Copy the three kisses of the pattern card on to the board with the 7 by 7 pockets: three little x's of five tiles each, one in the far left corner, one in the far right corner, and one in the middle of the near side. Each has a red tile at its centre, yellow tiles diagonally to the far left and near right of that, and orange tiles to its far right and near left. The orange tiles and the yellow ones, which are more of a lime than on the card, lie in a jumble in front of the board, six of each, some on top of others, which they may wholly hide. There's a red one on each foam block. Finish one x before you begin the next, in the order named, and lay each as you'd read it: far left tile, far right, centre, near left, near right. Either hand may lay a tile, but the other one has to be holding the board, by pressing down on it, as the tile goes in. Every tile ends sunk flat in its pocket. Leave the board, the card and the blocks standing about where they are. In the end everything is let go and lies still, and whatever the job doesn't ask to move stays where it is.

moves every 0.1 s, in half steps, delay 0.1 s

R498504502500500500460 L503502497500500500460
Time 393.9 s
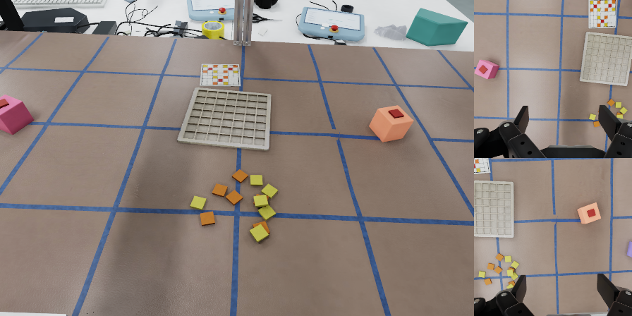C548 R565538363502600501600498493088 L440526376501599515600499500087

R495508505500500502460 L505506495500500500460
R484532517501500506460 L521522480498500500460
R471556529501500513490 L536536467
R451594547502502521460 L563562444496500501460
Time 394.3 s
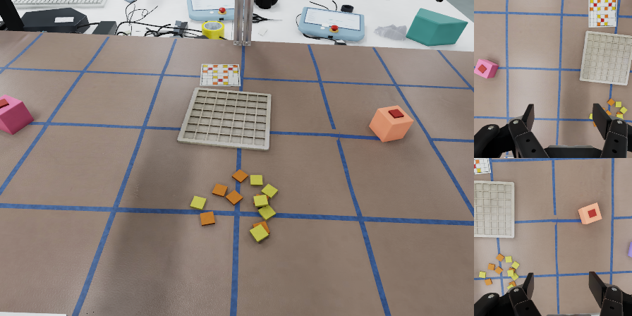C548 R564539364501600501600499493063 L440528376501599514600499500068

R435624562502502527460 L584582424496502501473
R423650573501502531460 L602602407494502501486
R415666582503502535460 L615614396494502501486
R408676586502504537467 L620622389492502500500
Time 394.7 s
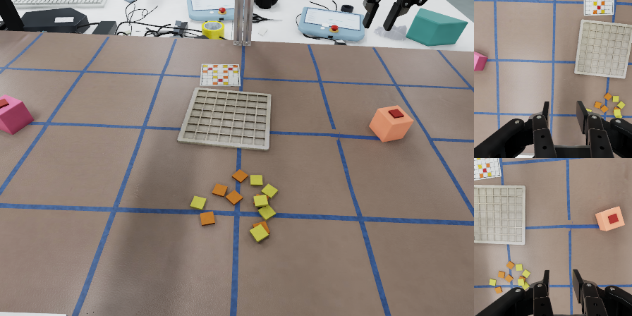C548 R557552371491600502599509493025 L449537368501599512600499500036

R405682588502504539483 L623626385492502500500
R403684589502504539492 L626628382492502500500
R403684589502502539493 L626630382491502502500
R403684589502502539500 L628630380491502502500
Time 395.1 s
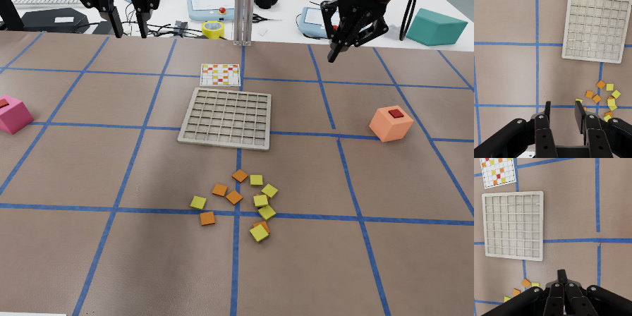C548 R546574381475597503596525491000 L464552354501600508600499499034

R403684588504502540500 L628630380491502502500
R405682588504502540500 L628632380491502502500
R406680586504504540500 L626632380492502500500
R416660576503502535500 L623630383492502500500
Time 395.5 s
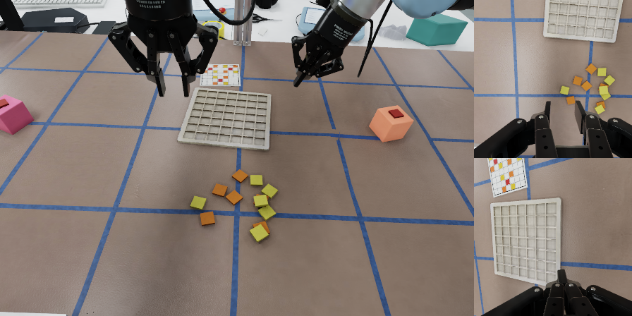C548 R535596393460591505591540491000 L480567340500600505600500498034

R426642566501502531500 L621626385492502500500
R446602550502502521500 L608612399494502501500
R462572535501502515500 L593596412
R477542522500500508500 L569570435
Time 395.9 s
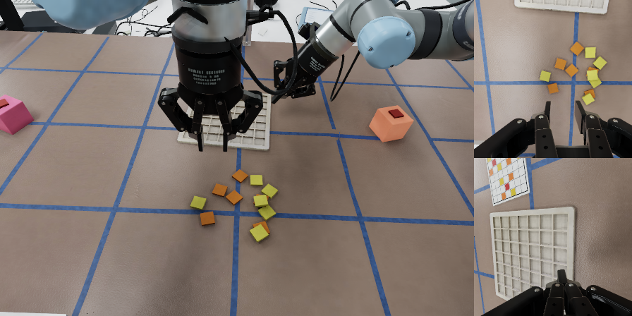C548 R526613401448585506585552490000 L494582327500600501600500497034

R487524512 L547550455498500502500
R492512507 L529530471
R497506503 L516516485
R497502503 L508508491
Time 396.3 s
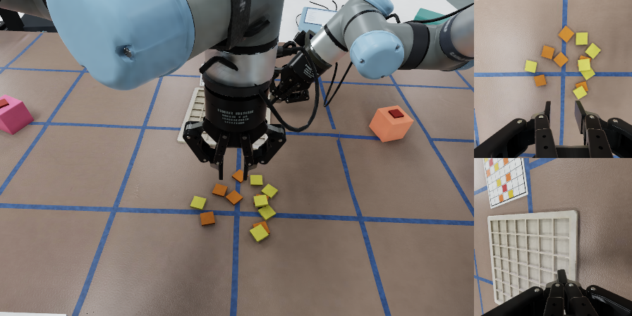C548 R524617402446584506584554490000 L500589321500600500600500497034

L505504497
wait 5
R500502498 L496504501
R500504498 L493508503500502498500
R500510498 L473536511500510500500
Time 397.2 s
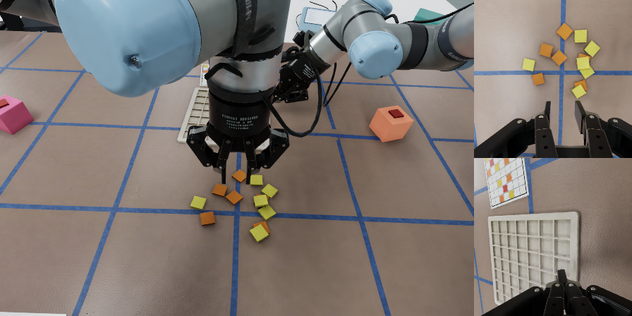C548 R523617403446584506583554491000 L501590320499600500600501497034

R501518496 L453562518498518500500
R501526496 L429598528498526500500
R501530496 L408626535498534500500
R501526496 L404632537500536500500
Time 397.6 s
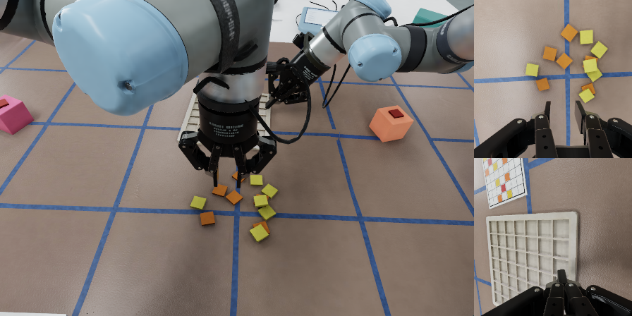C548 R523619403446584506583554491000 L496598323500600500599500489034

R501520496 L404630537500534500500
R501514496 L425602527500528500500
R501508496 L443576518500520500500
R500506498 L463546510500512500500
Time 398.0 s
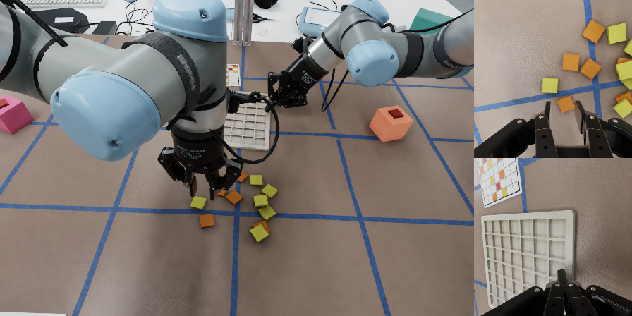C548 R523621403446584506583554491000 L486611327500600500597500477034

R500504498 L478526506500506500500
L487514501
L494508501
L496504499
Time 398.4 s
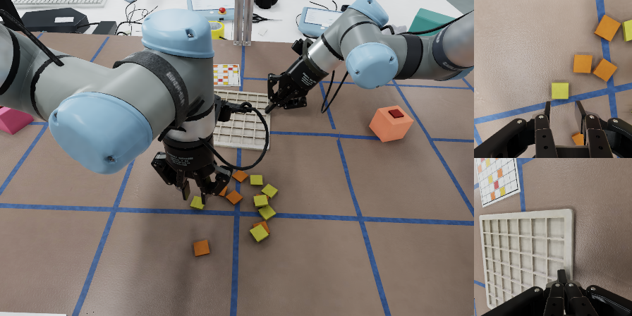C548 R523622402446584506583554491000 L483615328500600500596500473034

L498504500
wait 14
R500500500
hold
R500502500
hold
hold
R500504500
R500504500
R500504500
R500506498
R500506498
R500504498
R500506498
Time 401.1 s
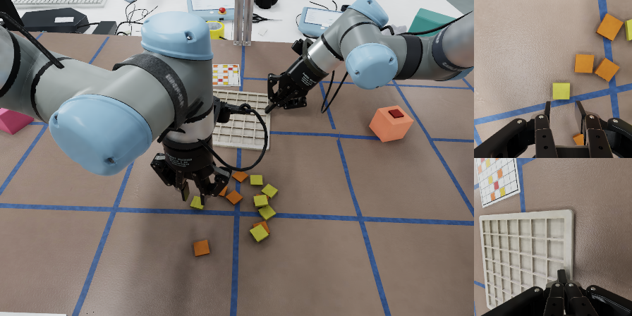C548 R523622403446584506583555491000 L483616328500600500596500473034

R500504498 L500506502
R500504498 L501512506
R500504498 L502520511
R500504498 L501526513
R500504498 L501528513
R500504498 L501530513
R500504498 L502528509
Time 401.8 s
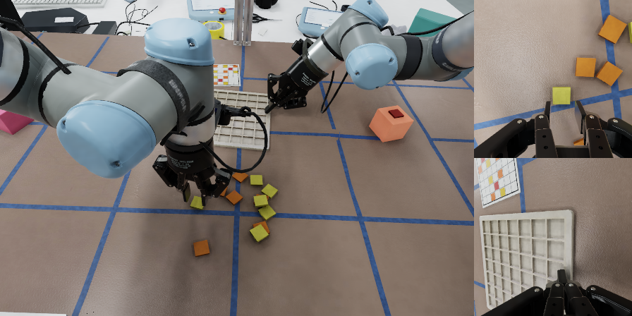C548 R523622403446584506583555491000 L483618329500600500596500473034

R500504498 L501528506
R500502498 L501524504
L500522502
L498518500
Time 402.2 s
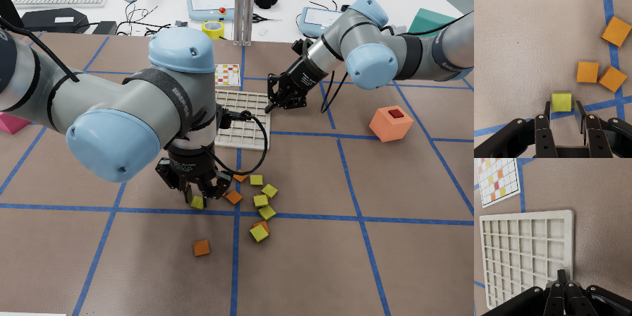C548 R523622403446584506583555491000 L483621330500600500596500473034

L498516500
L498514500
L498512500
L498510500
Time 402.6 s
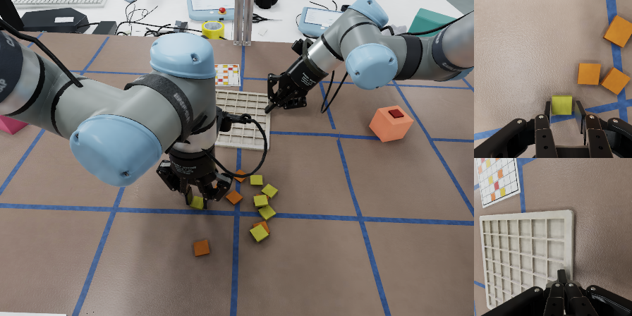C548 R523622403446584506583555491000 L484623330500600500596500473034

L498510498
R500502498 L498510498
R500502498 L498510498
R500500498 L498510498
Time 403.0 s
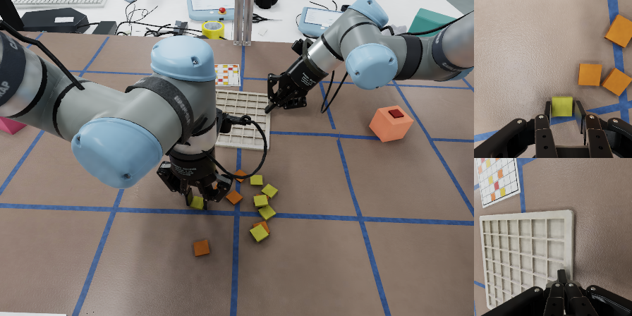C548 R523622403446584506583555491000 L484624330500600500596500473034

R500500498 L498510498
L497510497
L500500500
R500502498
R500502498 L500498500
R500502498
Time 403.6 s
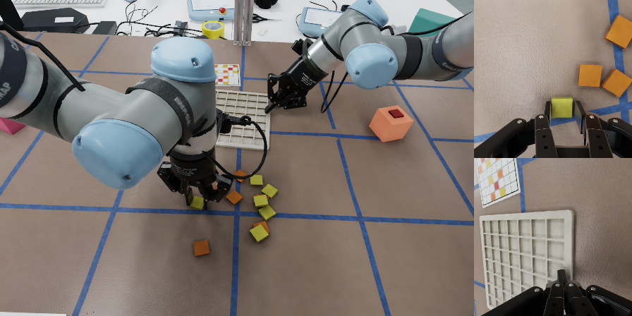C548 R523622403446584506583555491000 L484624330500600501596500473034

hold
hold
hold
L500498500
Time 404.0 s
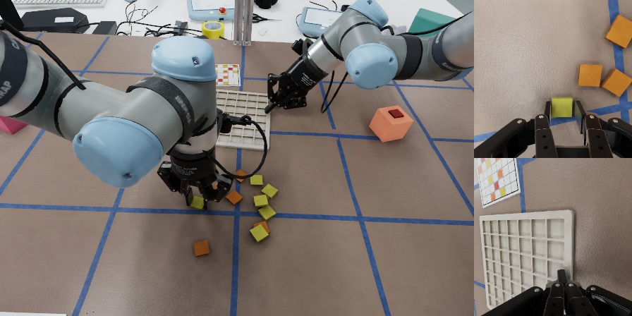C548 R523622403446584506583555491000 L484624330500600500596500473034

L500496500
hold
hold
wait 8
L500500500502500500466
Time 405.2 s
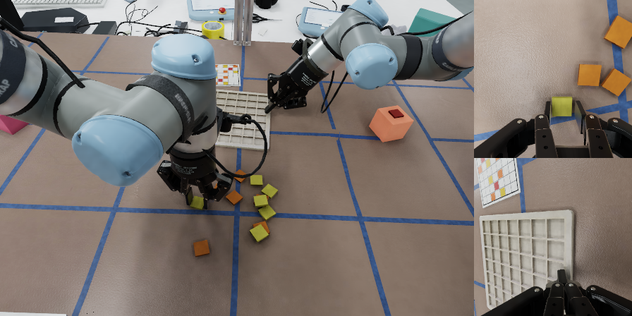C548 R523622403446584506583555491000 L484623330500600500596500473034

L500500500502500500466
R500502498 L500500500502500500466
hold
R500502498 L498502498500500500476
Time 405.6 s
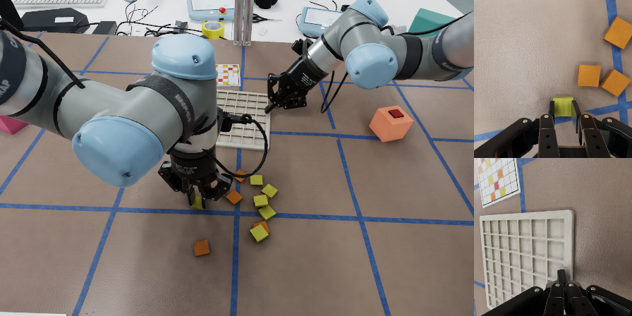C548 R523622403446584506583555491000 L484623331500600501596500473024

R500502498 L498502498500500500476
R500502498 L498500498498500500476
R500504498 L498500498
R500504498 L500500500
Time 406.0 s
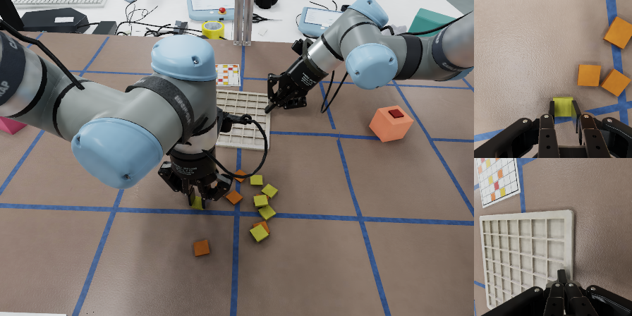C548 R523622403446584506583555491000 L484623330500600501596500473024

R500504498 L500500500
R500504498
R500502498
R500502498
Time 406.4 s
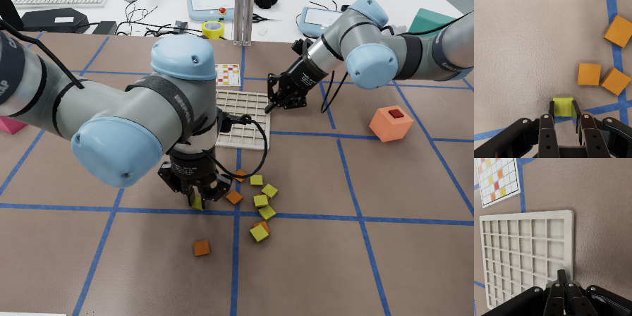C548 R523622403446584506583555491000 L484623330500600501596500473025

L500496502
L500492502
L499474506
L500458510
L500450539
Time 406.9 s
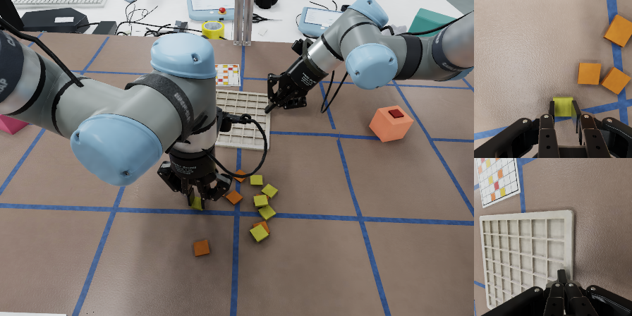C548 R523622403446584506583555491000 L483622330500600500596500473025

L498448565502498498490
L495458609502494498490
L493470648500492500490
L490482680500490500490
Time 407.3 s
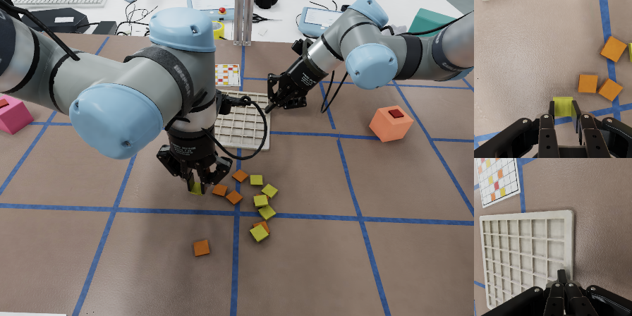C548 R523622403446584506583555491000 L483617337500600501597500474025

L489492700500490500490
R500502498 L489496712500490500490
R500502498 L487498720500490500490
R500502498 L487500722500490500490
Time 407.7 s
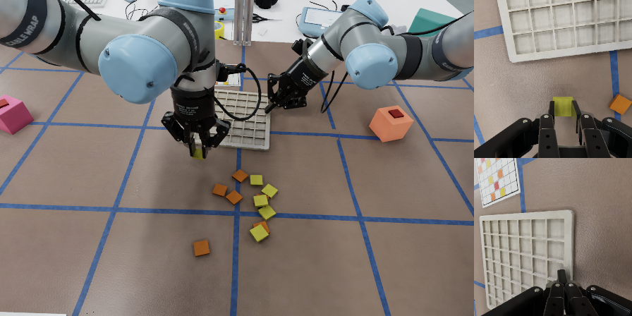C548 R523622403446584506583555491000 L482615360500600501598500478025

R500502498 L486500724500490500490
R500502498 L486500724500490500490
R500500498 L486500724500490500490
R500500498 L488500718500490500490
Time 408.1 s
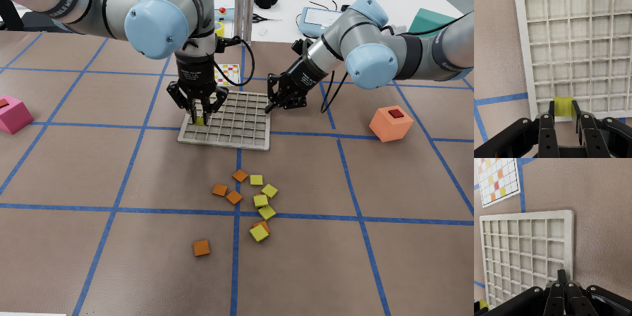C548 R523622403446584506583555491000 L481615390500600501599500483025

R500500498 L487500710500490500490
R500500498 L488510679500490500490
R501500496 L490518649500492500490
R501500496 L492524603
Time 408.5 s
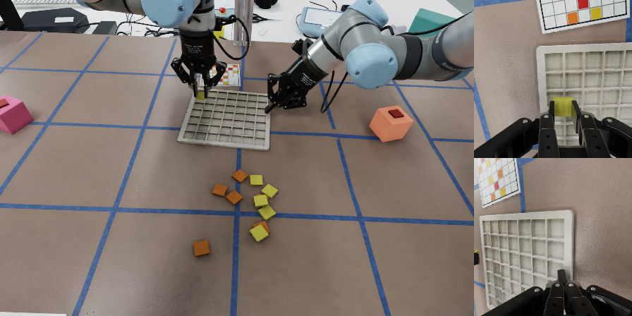C548 R523622403446584506583555491000 L480615411500600501599500486025

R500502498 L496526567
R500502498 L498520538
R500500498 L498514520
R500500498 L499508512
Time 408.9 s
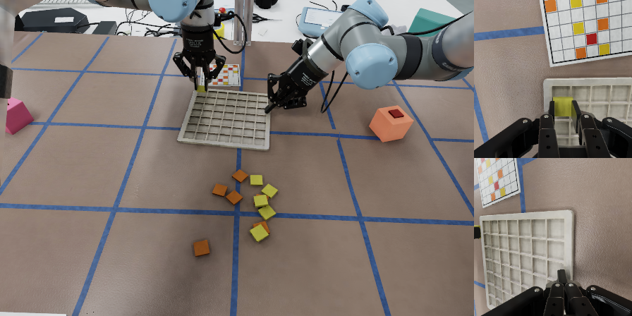C548 R523622403446584506583555491000 L479618421500600501599500488025

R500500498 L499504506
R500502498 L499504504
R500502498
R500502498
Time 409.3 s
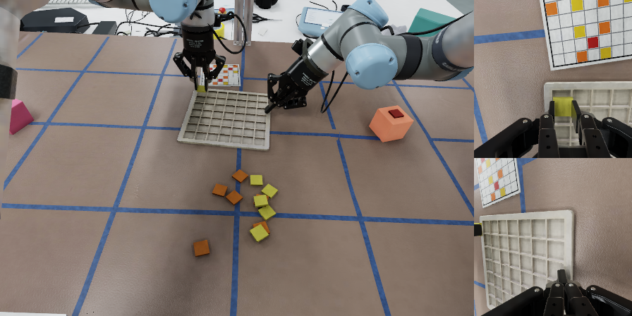C548 R523622403446584506583555491000 L479618422500600501599500488025

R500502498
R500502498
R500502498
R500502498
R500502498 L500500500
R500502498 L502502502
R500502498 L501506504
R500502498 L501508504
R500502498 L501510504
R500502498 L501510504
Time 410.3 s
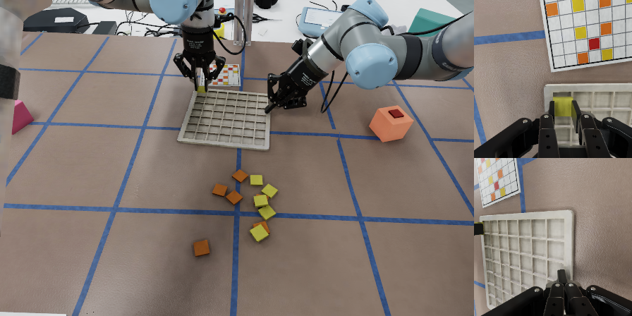C548 R523622403446584506583555491000 L479619422500600501599500488025

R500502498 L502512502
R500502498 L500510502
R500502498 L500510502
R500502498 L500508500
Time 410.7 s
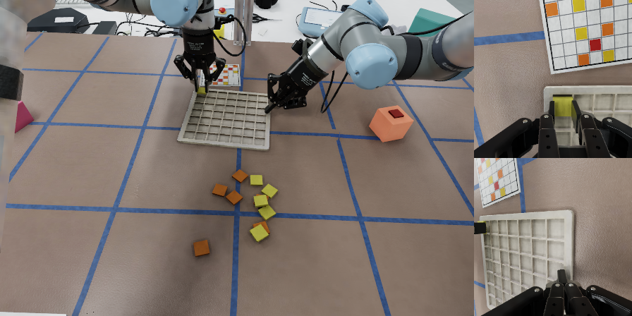C548 R523622403446584506583555491000 L479620423500600501599500488025

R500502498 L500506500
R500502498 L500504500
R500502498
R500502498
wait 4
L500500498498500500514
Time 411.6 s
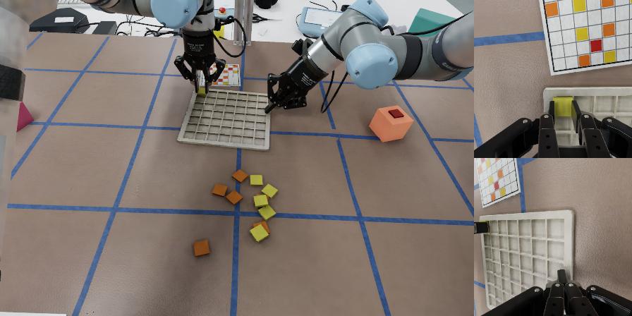C548 R523622403446584506583555491000 L479621423500600501599500488025

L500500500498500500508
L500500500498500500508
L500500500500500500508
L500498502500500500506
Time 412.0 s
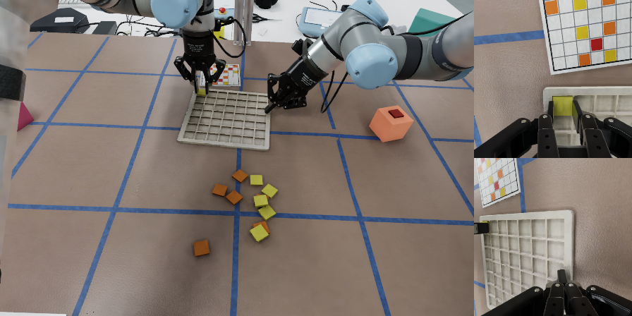C548 R523622403446584506583555491000 L479621423500600500599500488031

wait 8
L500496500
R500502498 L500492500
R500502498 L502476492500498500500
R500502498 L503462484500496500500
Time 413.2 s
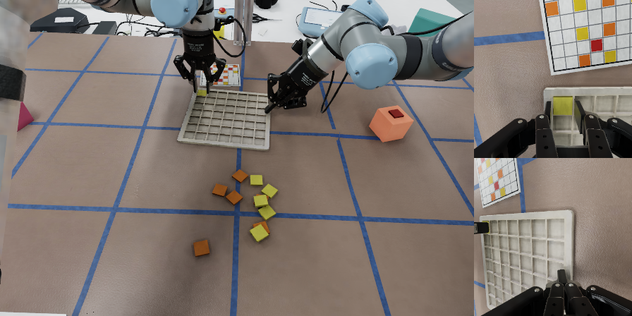C548 R523622403446584506583555491000 L479621423500600500599500488033

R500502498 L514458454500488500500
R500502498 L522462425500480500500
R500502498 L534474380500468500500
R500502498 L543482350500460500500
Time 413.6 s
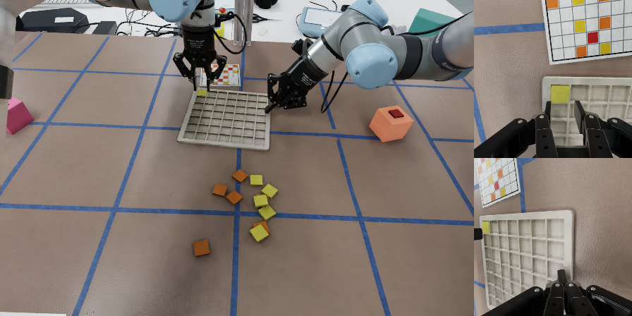C548 R523622403446584506583555491000 L480617418500600500600500493033

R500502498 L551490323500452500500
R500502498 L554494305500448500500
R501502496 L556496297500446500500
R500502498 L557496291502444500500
